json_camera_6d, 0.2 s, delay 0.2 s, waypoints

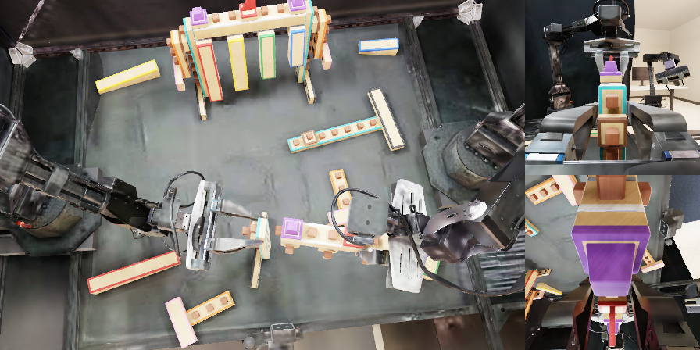R 160 106 650, -45 23 87, -15 94 -32, 31. L -7 92 679, 95 3 -32, -14 94 -31, 31. Camera 910, -1 -32 -95
{"right": {"position": [0.160, 0.106, 0.650], "rotation": [0.883, 0.273, 0.383, -0.150, 0.935, -0.320], "gripper": 0.031}, "left": {"position": [-0.007, 0.092, 0.679], "rotation": [-0.287, -0.342, -0.895, -0.138, 0.939, -0.315], "gripper": 0.031}}

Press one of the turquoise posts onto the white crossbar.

{"right": {"position": [0.160, 0.105, 0.649], "rotation": [0.883, 0.273, 0.382, -0.150, 0.935, -0.321], "gripper": 0.000}, "left": {"position": [0.003, 0.091, 0.681], "rotation": [-0.294, -0.339, -0.894, -0.134, 0.940, -0.313], "gripper": 0.000}}
